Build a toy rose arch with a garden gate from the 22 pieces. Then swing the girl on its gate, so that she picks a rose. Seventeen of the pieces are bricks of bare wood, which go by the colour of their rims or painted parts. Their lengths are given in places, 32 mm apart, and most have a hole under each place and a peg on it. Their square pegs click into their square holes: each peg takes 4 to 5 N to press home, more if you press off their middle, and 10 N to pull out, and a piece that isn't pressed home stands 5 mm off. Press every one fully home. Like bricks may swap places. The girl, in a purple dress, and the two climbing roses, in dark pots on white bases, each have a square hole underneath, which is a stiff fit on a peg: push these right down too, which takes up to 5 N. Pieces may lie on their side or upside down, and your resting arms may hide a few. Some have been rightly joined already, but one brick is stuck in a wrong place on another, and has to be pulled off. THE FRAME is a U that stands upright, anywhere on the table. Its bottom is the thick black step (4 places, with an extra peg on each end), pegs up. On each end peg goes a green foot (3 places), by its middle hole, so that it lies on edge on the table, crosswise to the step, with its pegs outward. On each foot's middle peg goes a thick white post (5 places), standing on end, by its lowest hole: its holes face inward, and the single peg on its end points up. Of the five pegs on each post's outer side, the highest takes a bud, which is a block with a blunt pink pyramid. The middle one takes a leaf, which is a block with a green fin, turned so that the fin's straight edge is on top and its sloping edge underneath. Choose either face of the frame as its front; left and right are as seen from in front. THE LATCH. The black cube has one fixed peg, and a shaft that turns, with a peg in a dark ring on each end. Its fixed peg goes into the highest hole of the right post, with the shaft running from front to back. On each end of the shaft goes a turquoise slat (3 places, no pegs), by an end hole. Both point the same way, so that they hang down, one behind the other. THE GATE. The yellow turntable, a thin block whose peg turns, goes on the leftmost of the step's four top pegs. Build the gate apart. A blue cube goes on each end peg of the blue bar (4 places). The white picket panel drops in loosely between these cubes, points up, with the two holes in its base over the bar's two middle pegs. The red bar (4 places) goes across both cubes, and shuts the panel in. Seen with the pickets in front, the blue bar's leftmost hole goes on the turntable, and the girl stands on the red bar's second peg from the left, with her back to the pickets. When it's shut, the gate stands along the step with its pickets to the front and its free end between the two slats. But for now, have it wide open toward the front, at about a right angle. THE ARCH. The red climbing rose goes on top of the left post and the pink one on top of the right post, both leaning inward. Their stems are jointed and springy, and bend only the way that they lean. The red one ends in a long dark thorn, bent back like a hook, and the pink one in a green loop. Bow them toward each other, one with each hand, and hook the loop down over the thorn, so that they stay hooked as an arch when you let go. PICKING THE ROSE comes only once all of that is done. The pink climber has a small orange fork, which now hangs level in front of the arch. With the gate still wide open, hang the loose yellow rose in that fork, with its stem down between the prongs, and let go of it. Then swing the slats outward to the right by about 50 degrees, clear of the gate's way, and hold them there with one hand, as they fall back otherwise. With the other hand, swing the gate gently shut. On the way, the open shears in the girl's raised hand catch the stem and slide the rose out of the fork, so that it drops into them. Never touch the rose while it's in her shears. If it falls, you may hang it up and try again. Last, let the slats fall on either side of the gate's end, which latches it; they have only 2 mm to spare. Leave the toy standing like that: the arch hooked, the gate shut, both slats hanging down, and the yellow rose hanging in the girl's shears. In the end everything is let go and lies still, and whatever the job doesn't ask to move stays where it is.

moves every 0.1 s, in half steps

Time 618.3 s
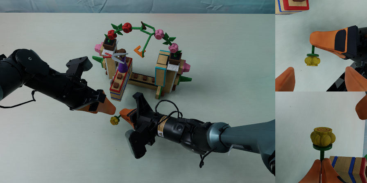C561 R494658322429552548476418552004 L483641322565576497572437471061

R504474509486520523500 L506430564526474497528
R506470509486522525500 L510428565528472495528
R505470507486522525500 L512430563526472495514
R507470507486520525500 L515426558525474493512
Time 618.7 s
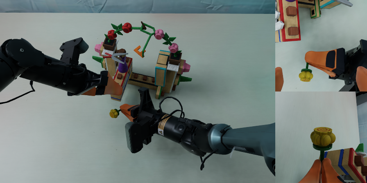C561 R494654324429547553492420560004 L485630331566574515574439473091

R510470508486520525500 L516420554526474489511
R510470508488520525500 L516418552526474489505
R512470508488520525500 L518414550526476485500
R512472510489520527500 L517410546525474483500
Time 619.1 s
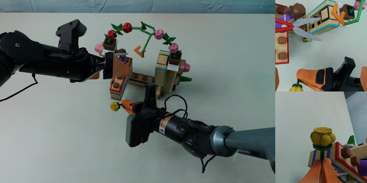C561 R494650326430541558510425565004 L488619337568567531574438473099

R514472510487520527500 L516408544525476483500
R516466511486524531500 L510432533518482486500
R519462513484526534500 L503458524511488492500
R523460516485528538500 L499480516506492497500
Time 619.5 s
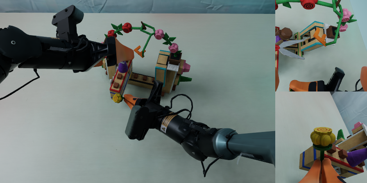C561 R496645329432535564530434568004 L490610340569560540572435474099

R526460518483528538500 L498486513504494497500
R528462517483528540500 L496486513506494497500
R530462517483528540500 L497488515506494499500
R532464518485528539500 L497488515506494499500
